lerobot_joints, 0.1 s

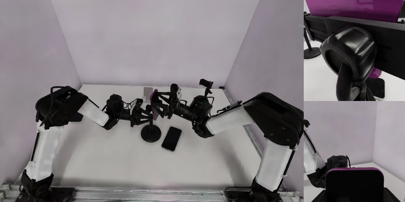R joints 41 106 47 71 -26 3, 323 -19 252, 38 91 18, 92 -38 2, 71. L joints -33 126 61 59 61 6, 322 9 132, -10 -99 -6, -100 10 0, 19. Camera -171 3 672, 75 0 -66, 1 -100 2
{"right_j1.pos": 41.1, "right_j2.pos": 106.4, "right_j3.pos": 47.4, "right_j4.pos": 70.5, "right_j5.pos": -25.9, "right_j6.pos": 3.4, "right_grip.pos": 75, "left_j1.pos": -33.1, "left_j2.pos": 125.7, "left_j3.pos": 60.6, "left_j4.pos": 58.7, "left_j5.pos": 61.5, "left_j6.pos": 5.7, "left_grip.pos": 20}

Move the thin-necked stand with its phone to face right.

{"right_j1.pos": 45.1, "right_j2.pos": 105.3, "right_j3.pos": 45.6, "right_j4.pos": 70.5, "right_j5.pos": -15.8, "right_j6.pos": 0.3, "right_grip.pos": 31, "left_j1.pos": -33.0, "left_j2.pos": 125.9, "left_j3.pos": 60.9, "left_j4.pos": 58.7, "left_j5.pos": 62.0, "left_j6.pos": 6.0, "left_grip.pos": 0}
